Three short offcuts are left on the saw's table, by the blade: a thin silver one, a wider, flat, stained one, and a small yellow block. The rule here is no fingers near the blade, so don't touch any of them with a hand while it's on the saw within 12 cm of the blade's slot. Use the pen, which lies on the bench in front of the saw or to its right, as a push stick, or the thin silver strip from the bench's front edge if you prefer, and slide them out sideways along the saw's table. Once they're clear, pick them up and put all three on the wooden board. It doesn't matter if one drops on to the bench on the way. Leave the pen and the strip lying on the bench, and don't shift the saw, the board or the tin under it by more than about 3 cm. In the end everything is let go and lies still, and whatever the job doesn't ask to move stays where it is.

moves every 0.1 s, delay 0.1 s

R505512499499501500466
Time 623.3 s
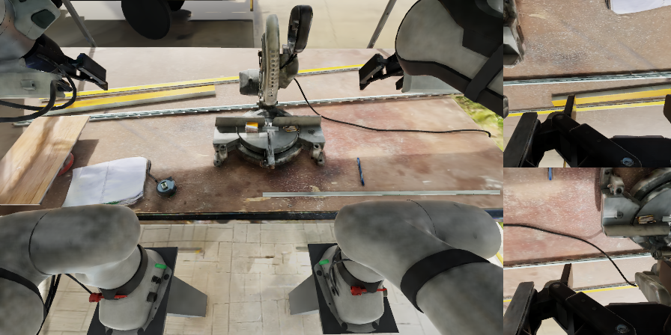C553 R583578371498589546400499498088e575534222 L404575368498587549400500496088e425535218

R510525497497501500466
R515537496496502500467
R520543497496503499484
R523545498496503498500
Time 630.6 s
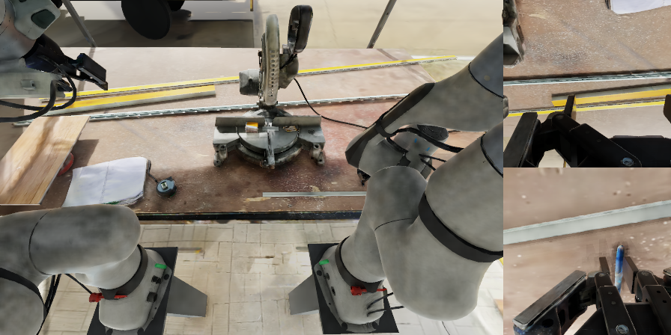C553 R613669359506597521401503516021e590511300 L404575368498587549400500496088e425535218

R491511500501499503500
R490512500501499504500
R490512500500499504500
R491512500500499504500
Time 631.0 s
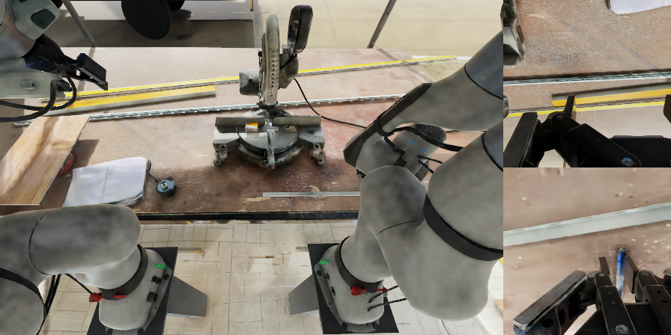C553 R613670359507597522401503516021e591512302 L404575368498587549400500496088e425535218

R500500500500500500500
hold
hold
hold
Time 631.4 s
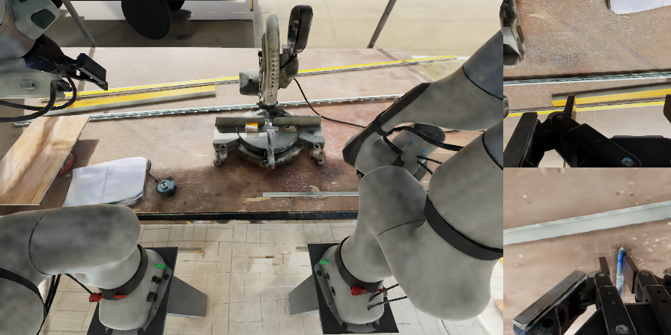C553 R613670359508597523401504516021e591512302 L404575368498587549400500496088e425535218

hold
R498501500
R498501500
R498499499
R498496500
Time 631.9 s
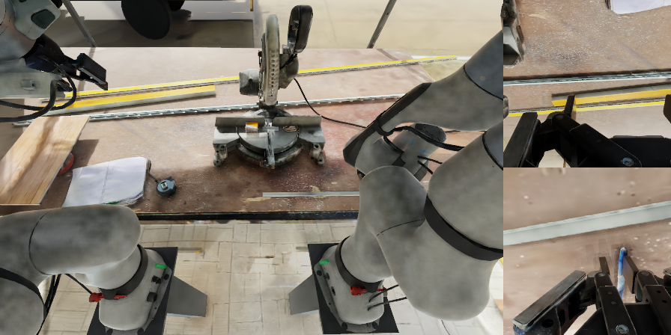C553 R613670359507597523401504516021e591512301 L404575368498587549400500496088e425535218

R497496500500499501514
R497497499499500502514
R495500498499500502513
R492502498499500503500
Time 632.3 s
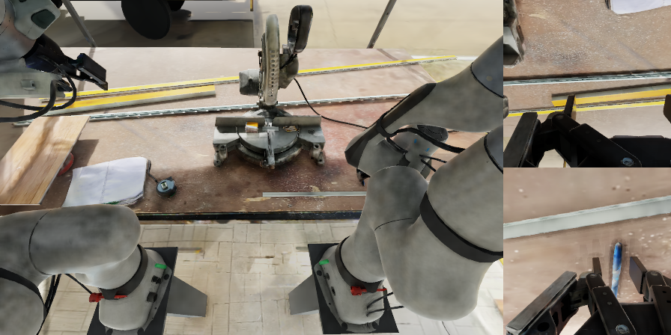C553 R612669360505597523401501514035e591511300 L404575368498587549400500496088e425535218

R493503499
R493504500
R494504501
R494505501
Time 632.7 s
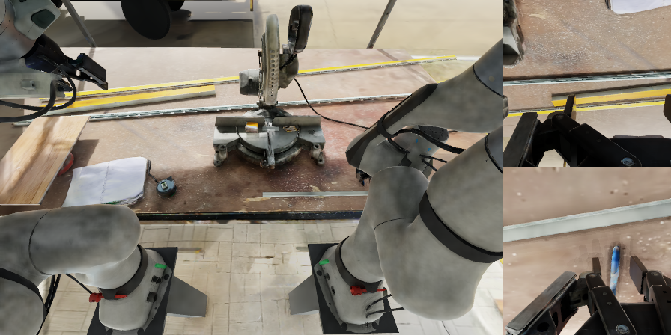C553 R611669359504598522401501513035e591511299 L404575368498587549400500496088e425535218

R495505502
R496506502
R497506503
R497506504
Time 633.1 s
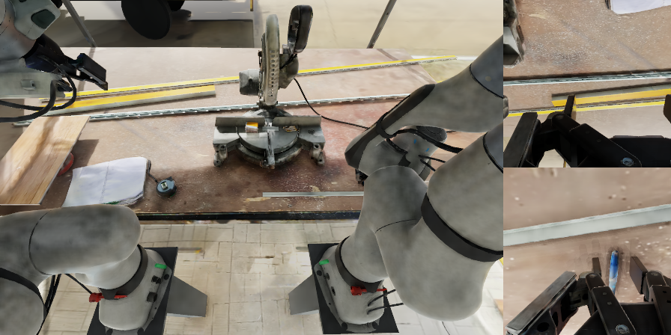C553 R611670358504598521401501514035e591511301 L404575368498587549400500496088e425535218

R496506505
R496507505
R497508505
R497509505
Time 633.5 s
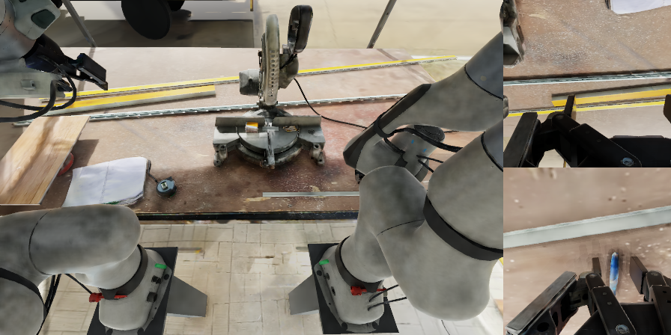C553 R611671358505598521401502514035e591512302 L404575368498587549400500496088e425535218

R497509505
R496510505
R496510505
R497510504
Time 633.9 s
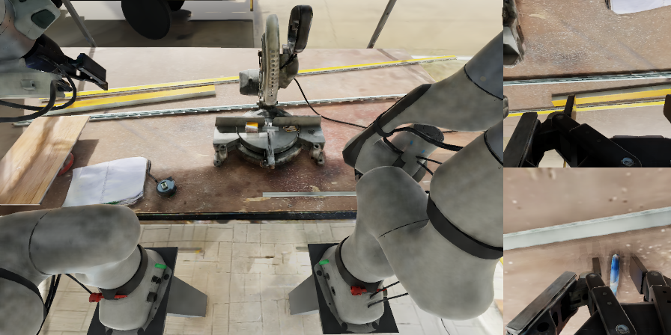C553 R611672358504598521401501514035e593513303 L404575368498587549400500496088e425535218

R497510504
R498510504
R500500500500500500500
hold
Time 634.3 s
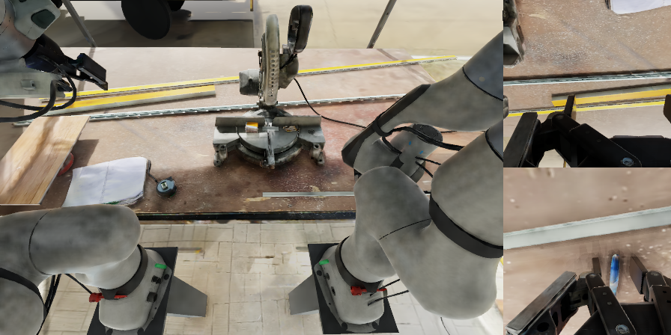C553 R611672359505598521401502513035e593513304 L404575368498587549400500496088e425535218

hold
hold
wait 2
R500499500500500500485
R500498500500500500485
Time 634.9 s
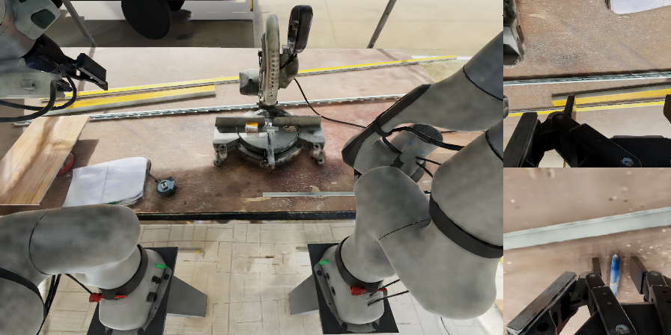C553 R611672359504598521401502514035e593513303 L404575368498587549400500496088e425535218

R500498500500500500466
R500500500
R500500500500500500504
R499500501500500500513
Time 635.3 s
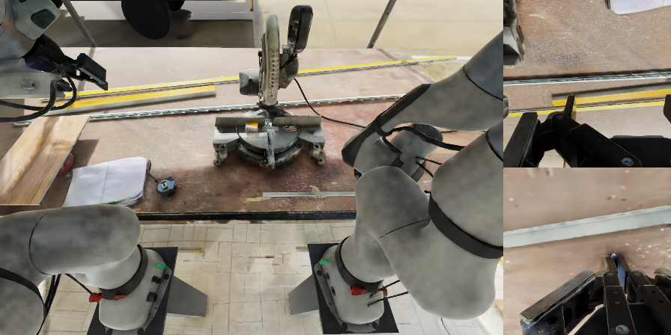C553 R610672359504598521401501513008e593513303 L404575368498587549400500496088e425535218

R499500501500500500513
hold
hold
hold
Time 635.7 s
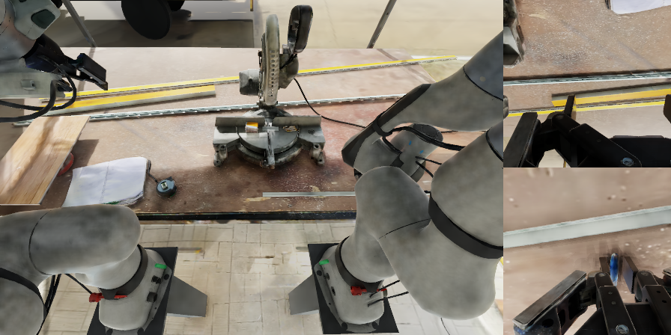C553 R610672359504598521401501513021e593513303 L404575368498587549400500496088e425535218

R499499501
R499498501
R500498501
R501498500
R502499500500500500479
R502499499500500500479
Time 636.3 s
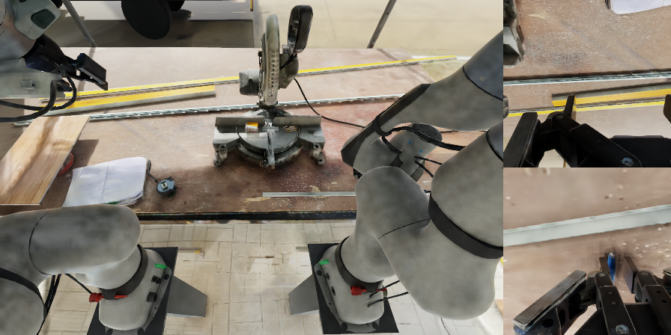C553 R610672359504598521401501513020e593513303 L404575368498587549400500496088e425535218

R502499500500500499481
R502499499500501499493
R501499500500501499493
R501499500500501500493
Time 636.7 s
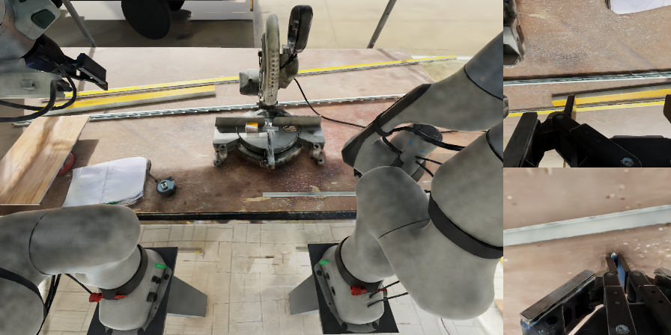C553 R610672359504598522401501513008e593513303 L404575368498587549400500496088e425535218

hold
hold
hold
hold
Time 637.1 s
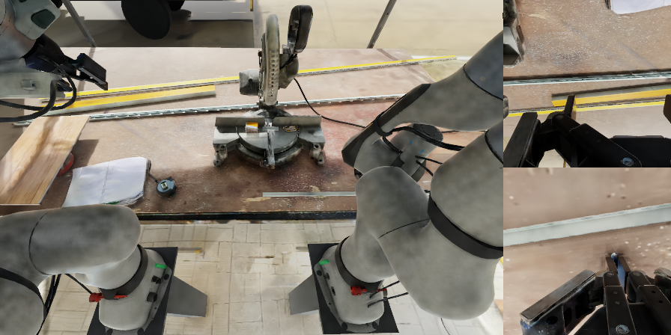C553 R610672359504598522401501513008e593512302 L404575368498587549400500496088e425535218

R498487499
R496485500500499501493
R499477498e479488462
R502479491e474488466
R498470489497499499493e470487448
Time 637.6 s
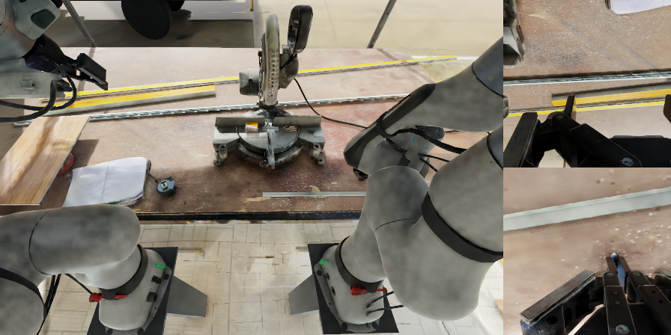C553 R609668362502597523401499513008e591511298 L404575368498587549400500496088e425535218

R492460491497499499493e481490422
R483451495e488494402
R478441499499498498493e496500383
R473434503501499496493e505507372
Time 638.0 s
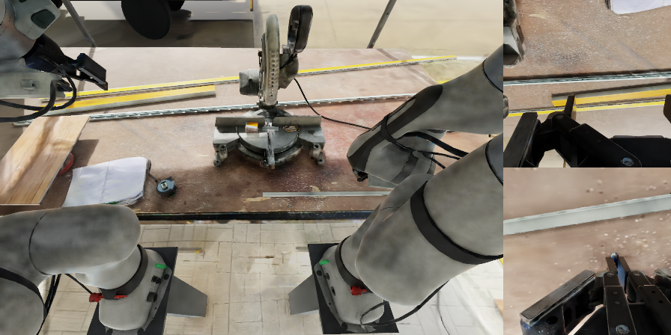C553 R603667359498599517401496510008e589510290 L404575368498587549400500496088e425535218

R472426510504499495493e513513364
R485429514508501494493e512515376
R485432520510501495493e514519390
R475443521510500499493
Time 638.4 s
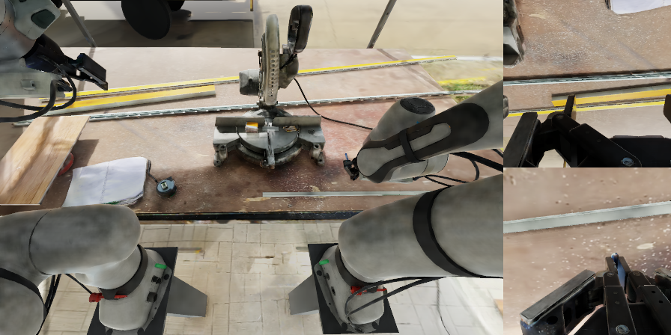C553 R596655358503599513400502509008e591510272 L404575368498587549400500496088e425535218

R459456519508498501493
R449466517506498502493
R444471516505497503493
R443473515504497504493
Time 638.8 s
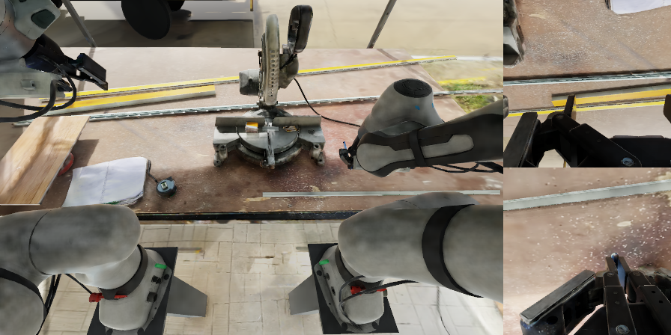C553 R587647361506599516400504508008e593513260 L404575368498587549400500496088e425535218

R442475514504497505493
R442475515504497505493
R442476515504497505493
R442477515504497504493
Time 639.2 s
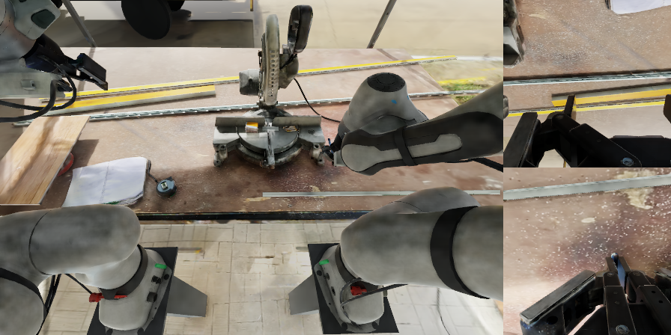C553 R574645363505599516400504505008e594513261 L404575368498587549400500496088e425535218

R442479515503497504493
R442482515503497504493e505497518
R442485515502497504493e501495524
R442487516501498504493
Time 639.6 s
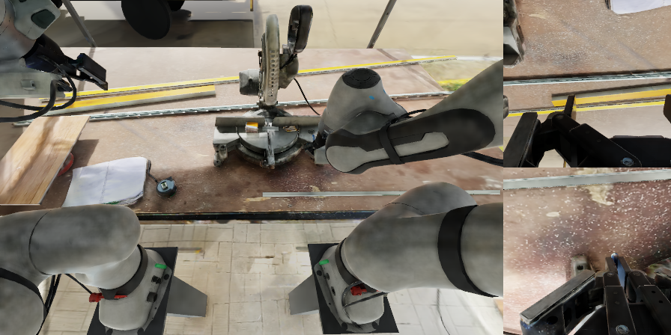C553 R560643364504598518400504502008e594512264 L404575368498587549400500496088e425535218

R442489516501498504493
R441489517501498503493
R440490518501497503493
R439490518502497504493
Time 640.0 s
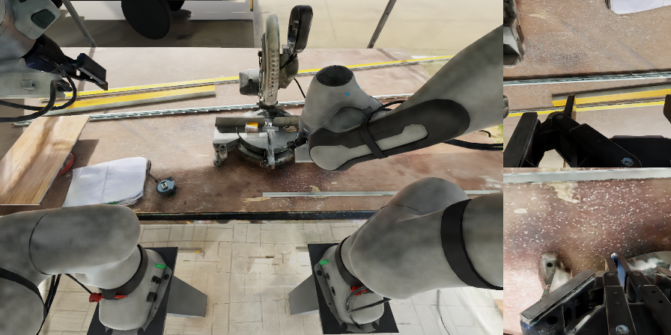C553 R545642366504598518400504499008e591510273 L404575368498587549400500496088e425535218

R438492521502497504493
R439493522501497505493
R452492520501498505493
R456493522501499505493
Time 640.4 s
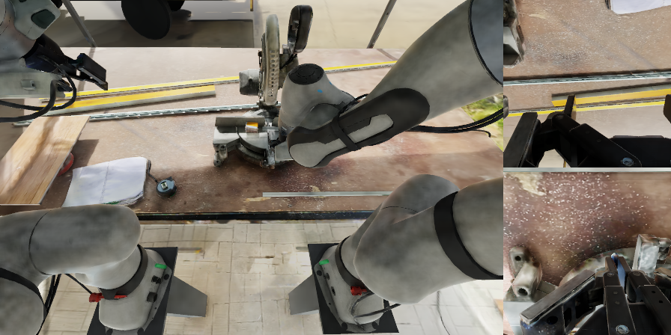C553 R533643368503598518400504496008e585508281 L404575368498587549400500496088e425535218

R459493523501500505493
R460492522501500505493
R465491519501500505493
R467491518502499505493
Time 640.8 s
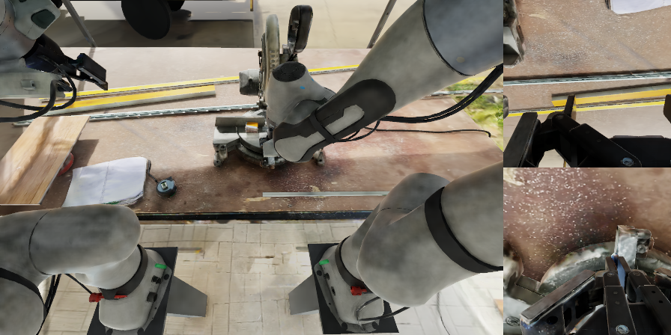C553 R525644372504598517400505495008e578508288 L404575368498587549400500496088e425535218

R469491517502499505493
R471490516502500506493
R472490515501500506493
R472489515501500506493
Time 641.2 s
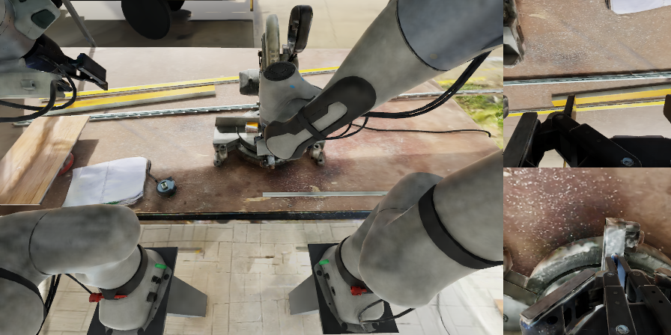C553 R522645375504598517400505495008e574508291 L404575368498587549400500496088e425535218

R473489514501500506493
R473489514501499506493
R475489513502499506493
R478488512502498505493
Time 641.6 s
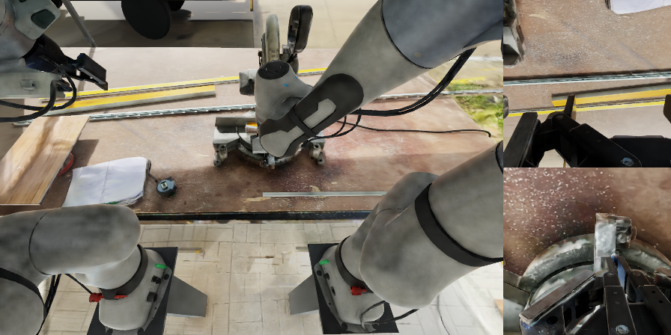C553 R519646376504598517400505496008e571508293 L404575368498587549400500496088e425535218

R480488510502499506493
R481487509501499506493
R482486509501499506493
R482486509502499506493
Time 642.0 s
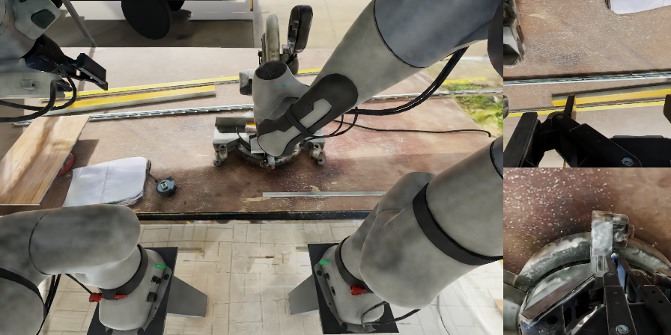C553 R517646377504598517400504496008e570508294 L404575368498587549400500496088e425535218

R485488507501498505493
R491491504501498503493
R497495501
R500497500
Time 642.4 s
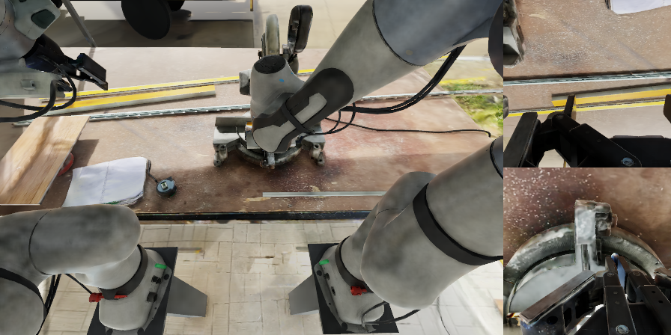C553 R513643379500598519400501494008e570508294 L404575368498587549400500496088e425535218

R501499498
R502499498
R502499498
R502499498
R502499498
R502499498
R502499498
R502499498
R502499498
R502500498
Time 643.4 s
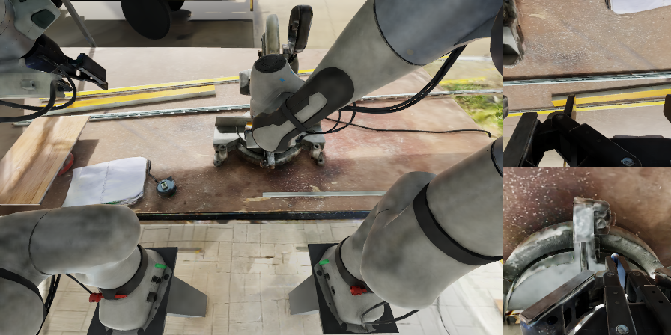C553 R513642379499598519400501494008e570508294 L404575368498587549400500496088e425535218

R502500499
hold
hold
hold
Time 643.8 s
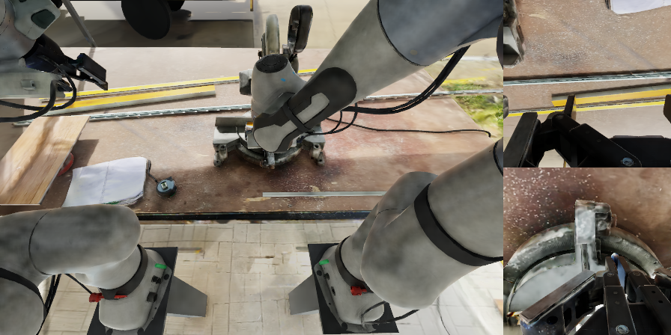C553 R514642379499598518400500494008e571508293 L404575368498587549400500496088e425535218

hold
R500502509499501500493
R501505518
R500510520
R498516521499500499493
R491519517
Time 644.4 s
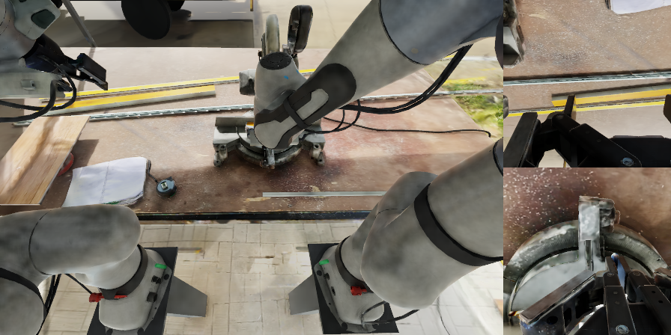C553 R515643381498598517400499494008e570508294 L404575368498587549400500496088e425535218

R485521514
R476517511
R468514508
R460510505 L509507505498500500500
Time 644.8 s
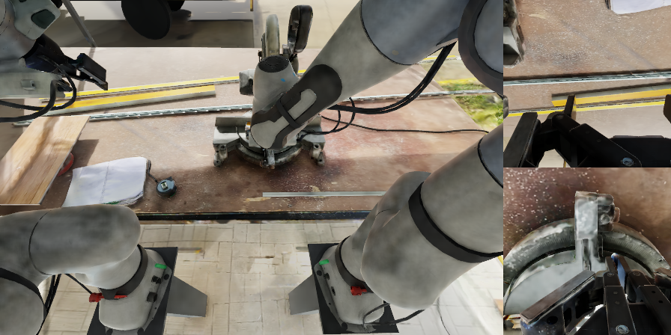C553 R512646382498599517400499493008e566509297 L404575368498587549400500496088e425535219

R455509503 L518515510496500500500
R453509502 L528522516494500500500
R453509501499502498493 L536527521492499499500
R456510501499502498493 L539529524492499498500
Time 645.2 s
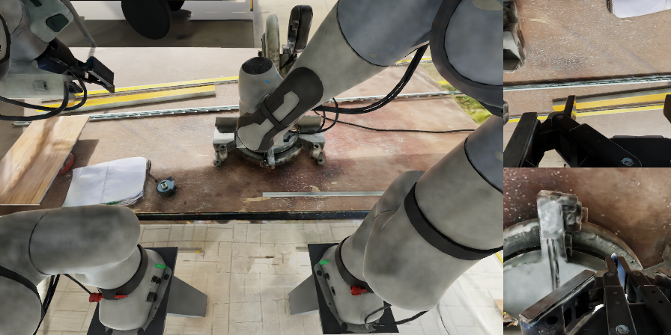C553 R501645381497598518400498491008e561510299 L409579370497589545400498496088e424532222

R458510501499502498493 L539529525492499497500
R463510502499503498493 L539527525492499497500
R467510502499503497493 L538525525492499497500
R476510502499504497493 L539523525492499497500
